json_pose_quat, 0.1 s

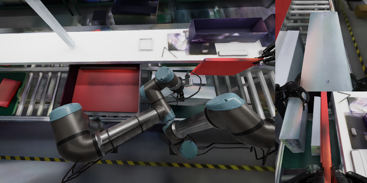R 486 -597 504, 11 43 -89, 99 -5 10, 14. L 365 -269 327, -4 -57 -82, -100 5 1, 86. Camera 152 -4 1039, 29 6 -95, 2 -100 -5
{"right": {"position": [0.486, -0.597, 0.504], "rotation": [0.119, -0.699, -0.677, -0.197], "gripper": 0.014}, "left": {"position": [0.365, -0.269, 0.327], "rotation": [0.219, 0.659, -0.691, 0.201], "gripper": 0.086}}

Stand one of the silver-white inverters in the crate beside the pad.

{"right": {"position": [0.486, -0.597, 0.503], "gripper": 0.000}, "left": {"position": [0.366, -0.264, 0.363], "rotation": [0.223, 0.656, -0.689, 0.212], "gripper": 0.046}}
